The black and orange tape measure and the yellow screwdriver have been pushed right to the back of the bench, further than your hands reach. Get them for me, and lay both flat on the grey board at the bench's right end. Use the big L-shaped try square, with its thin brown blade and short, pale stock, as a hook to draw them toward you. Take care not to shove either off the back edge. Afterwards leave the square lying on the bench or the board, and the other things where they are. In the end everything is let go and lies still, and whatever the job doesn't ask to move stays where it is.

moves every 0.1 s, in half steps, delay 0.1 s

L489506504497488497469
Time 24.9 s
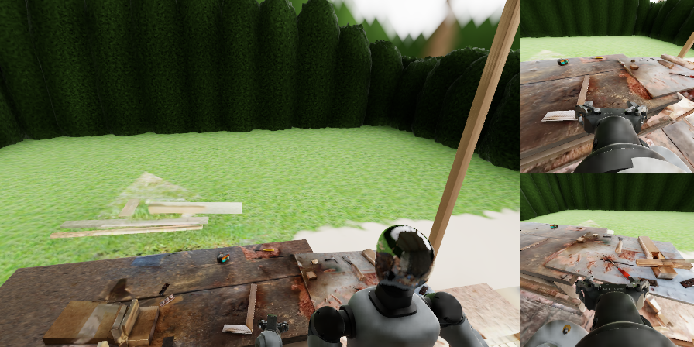C523 R673797487465558573591504541102e690753342 L510796466513558580599499484102e527746318

L478512505491476494468
L477512509490472491477e493516511
L473510510490470491494e455488506
L473516508488468491500
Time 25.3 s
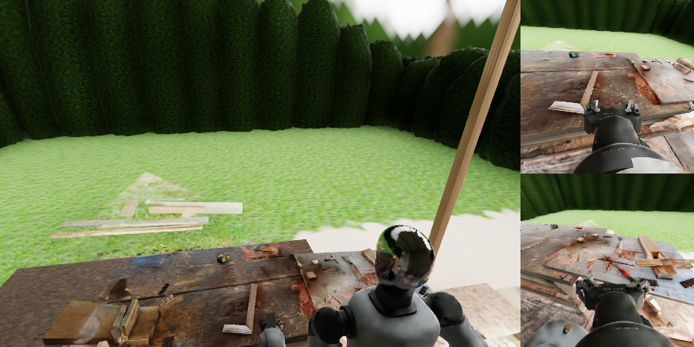C523 R673797487465558573591504541102e690753342 L504798467500563578600493505071e524747320

L474518504488468491500
L476518505488470491500e417472521
L474518506487470493500e425490531
L474518506487470493500
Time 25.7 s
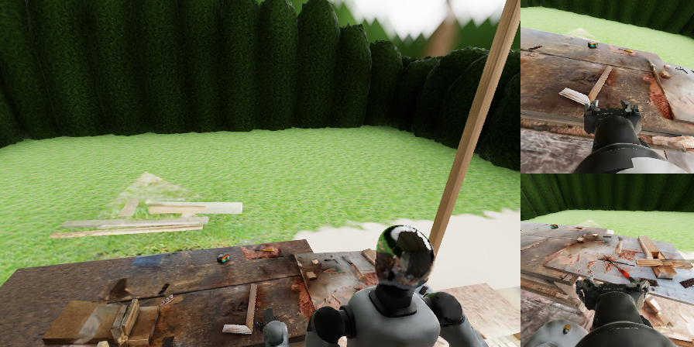C523 R673797487465558573591504541102e690753342 L497802468486571569594488531071e510745325

L473514510490468491500
L472514512490468491500e461538552
L471516510488468491500e453532559
L469516509488468491500
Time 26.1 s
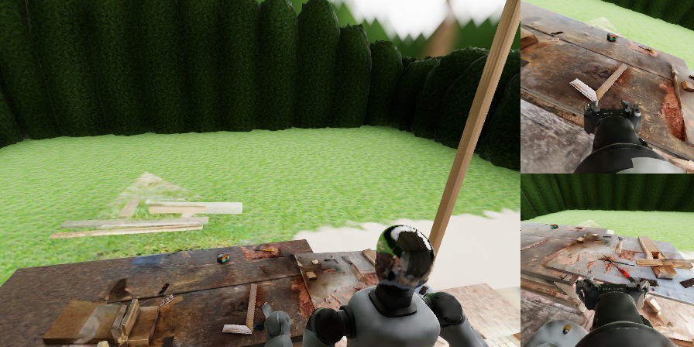C523 R673797487465558573591504541102e690753342 L492805469477577560585486551071e502751333

L467516511490468491500
L467516511490468491500e443512567
L467518509488468491500e428490571
L463518508487468493500
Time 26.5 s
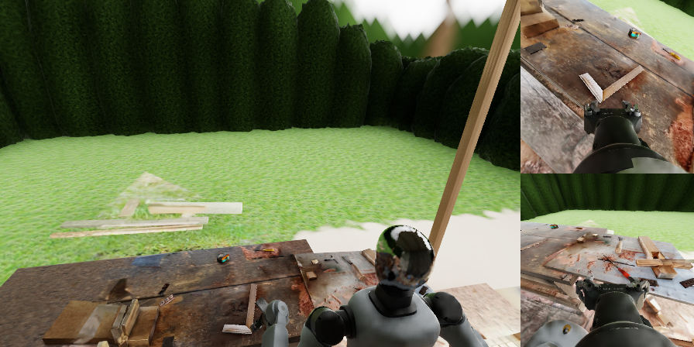C523 R673797487465558573591504541102e690753342 L485809471469584545567485573071e493757348

L465518508487466493500
L467518509488466491500e445486573
L467518509488468491500e426454571
L460518505485468494500
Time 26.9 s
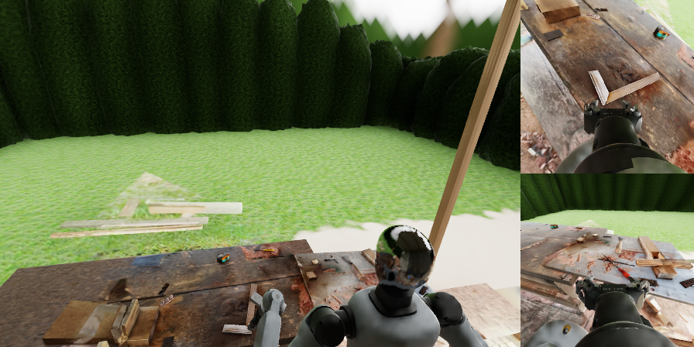C523 R673797487465558573591504541102e690753342 L479812472466589530546488588071e482753362

L464518506487468493500
L473510502493480496500e446426547
L477510501492482498500e462444538
L479512501491480496500
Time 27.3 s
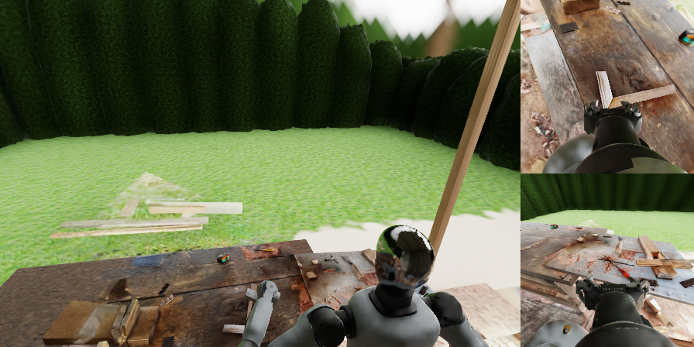C523 R673797487465558573591504541102e690753342 L474815473466592518530493595071e470742374

L477512503493482496500
L481508502494486499500e479464528
L486506499495488497500e480462524
L483504502497488497500
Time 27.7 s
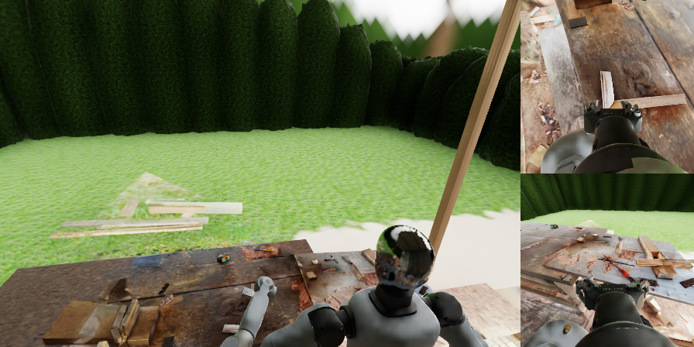C523 R673797487465558573591504541102e690753342 L471817473468594510519496598071e466736380

L485506503496488499500
L487508501495488497500e491480522
L488506499497490497500e489474520
L487502501498494501500
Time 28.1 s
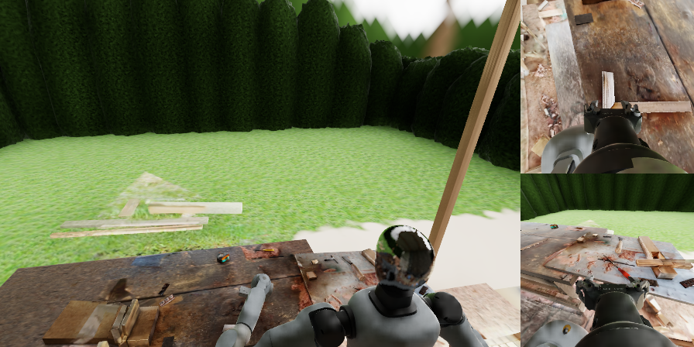C523 R673797487465558573591504541102e690753342 L469818474469595505511498599071e465734384

L496502499
hold
hold
hold
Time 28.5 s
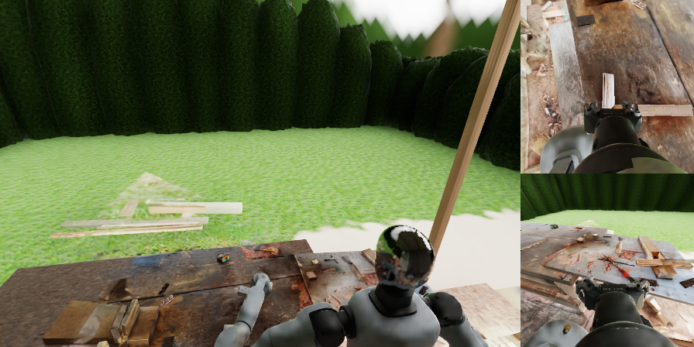C523 R673797487465558573591504541102e690753342 L469818474469595504510499599071e464733385

hold
L488516499
L480528499
L480532497e493478504
L488520497e488466507
L486512499500498500500
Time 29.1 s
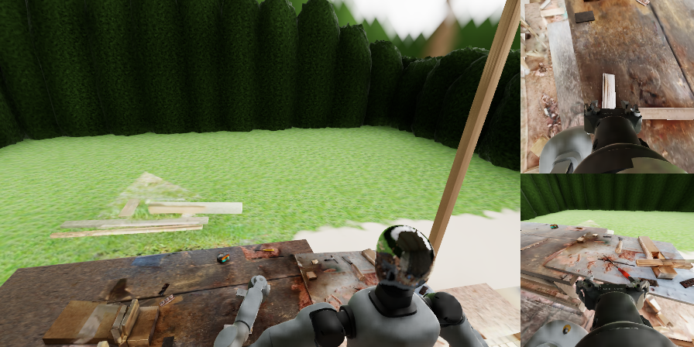C523 R673797487465558573591504541102e690753342 L465823474469595504510500599071e464731385

L491514502
L492516500
L494516499e496486507
L494512499e494480509
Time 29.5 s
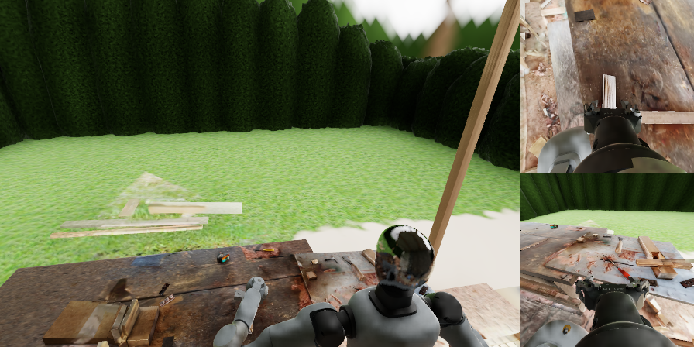C523 R673797487465558573591504541102e690753342 L464826474470595504510499600071e463729386

L494508501
L498510501
L500512502
L500508500
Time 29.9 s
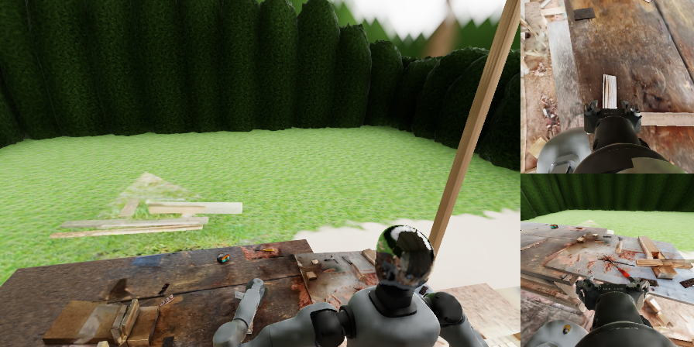C523 R673797487465558573591504541102e690753342 L463828474469595504510499600071e463728387

Le497492505
Le497490505
hold
hold
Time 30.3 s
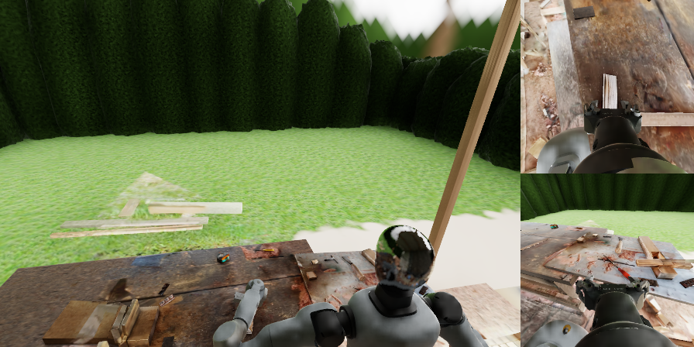C523 R673797487465558573591504541102e690753342 L463828474469595504510499600071e463727387

hold
L500500502502498500460
L500500502500498500460
L502500500500500500460
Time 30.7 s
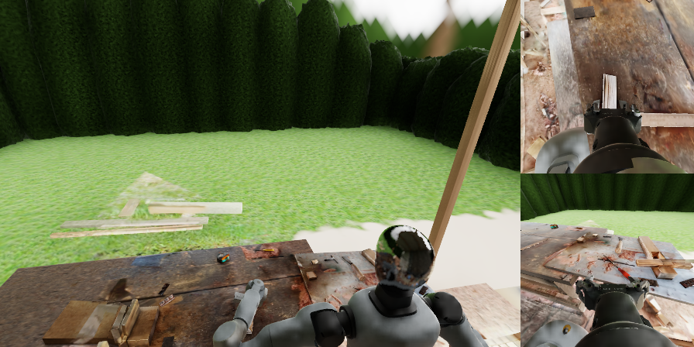C523 R673797487465558573591504541102e690753342 L463828474469595504509499600043e463727387

L502502499500500500460
L502502499500500500460
L502502499500500500460
L502492500500502500490
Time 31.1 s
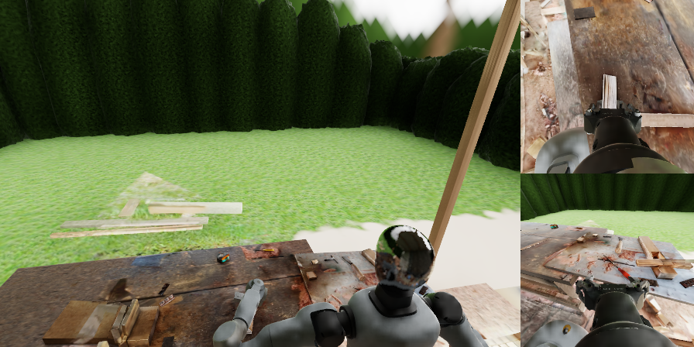C523 R673797487465558573591504541102e690753342 L463828474469595504509499600043e463727387

L501484502500504500490
L500486516500516500490
L499490531500526500490
L498494543502532500490
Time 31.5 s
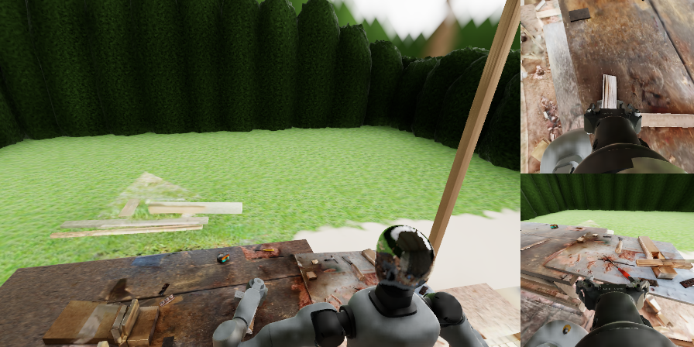C523 R673797487465558573591504541102e690753342 L464826476470595506520500598043e462727388

L498496545502534500490
L498496545502536500490
L498496545502536500490e499498512
L498496545502536500490
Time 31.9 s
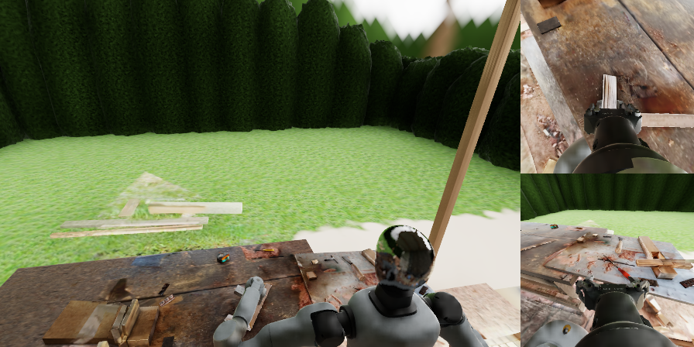C523 R673797487465558573591504541102e690753342 L465827485473595515546499589043e463728389

L496494544501536502490
L496494544500536502490
L498496545500538500490
L495496546502536500490
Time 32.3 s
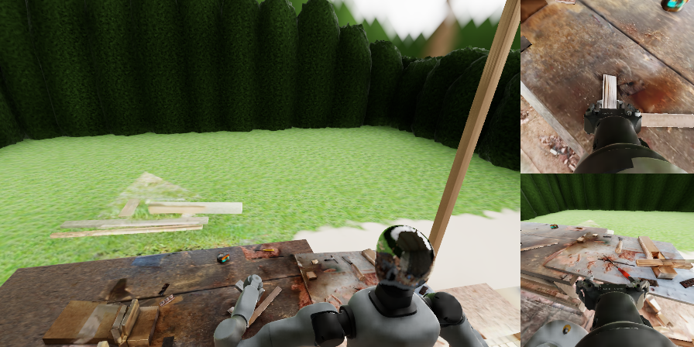C523 R673797487465558573591504541102e690753342 L465826493478595522569500572043e463730392

L494496544502534500490
L498496545500536500490
L496496544500536500490
L498496545502536499490e483430543
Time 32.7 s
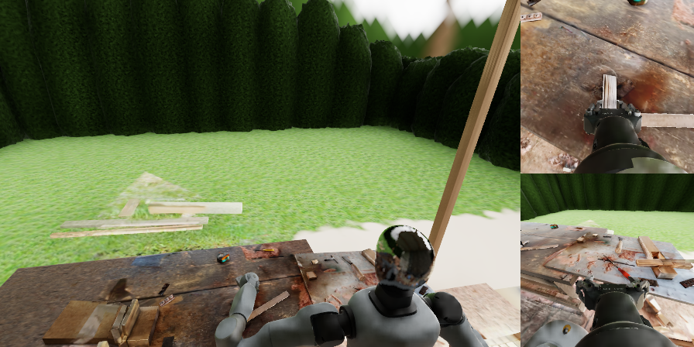C523 R673797487465558573591504541102e690753342 L466827502486595527586499550043e463728396

L490496541501536502490
L486496540500538502490e488392567
L486498540500542502490e496392575
L481494545499548504490e505396581
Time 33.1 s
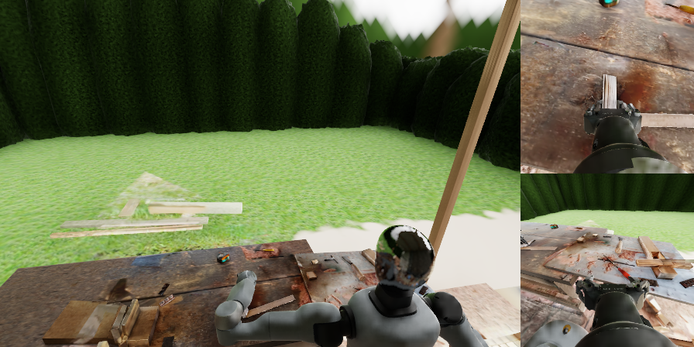C523 R673797487465558573591504541102e690753342 L469827509493595530595497531043e462716406

L475490552499552504490e511406583
L469486552499552504490e516426578
L466486547499546506490e519450566
L473490545501536504490
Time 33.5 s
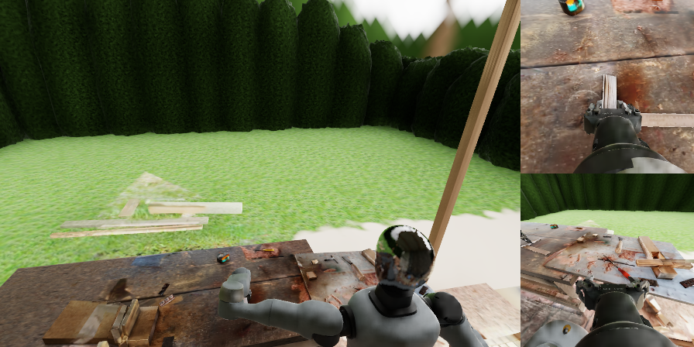C523 R673797487465558573591504541102e690753342 L467826518502595531600499497043e464705419

L491494545502536500490
L491494547502536500490
L488492549501534502490
L489494547501534502490e533488568
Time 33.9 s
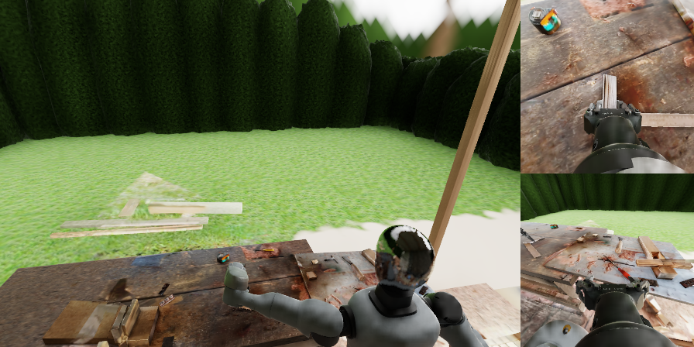C523 R673797487465558573591504541102e690753342 L468826526511595529595498469043e469702431

L489496545501536502490e537494568
L483494545501536502490
L486492548501534502490
L485494544501532502490
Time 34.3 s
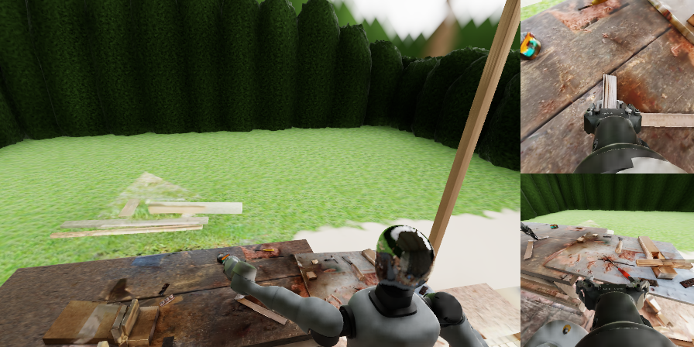C523 R673797487465558573591504541102e690753342 L468826534519595525583498444043e476703444

L488494540501530502490
L484494531503520503490
L485494527503516503490
L489496522501514502490
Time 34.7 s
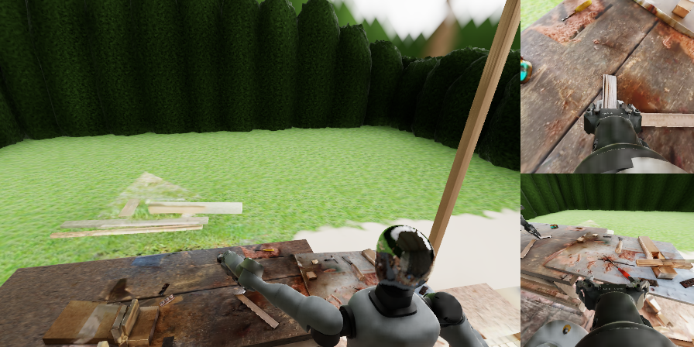C523 R673797487465558573591504541102e690753342 L467826540523595521571499430043e483709452

L492496523501512502490
L491494519502510500490
L493498513
L493504511
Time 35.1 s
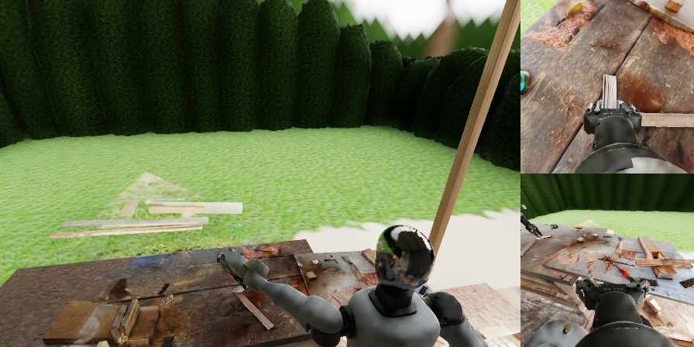C523 R673797487465558573591504541102e690753342 L467827542524595519566499425043e487714456

L498506510502502500490
L500506508
L499502506
hold
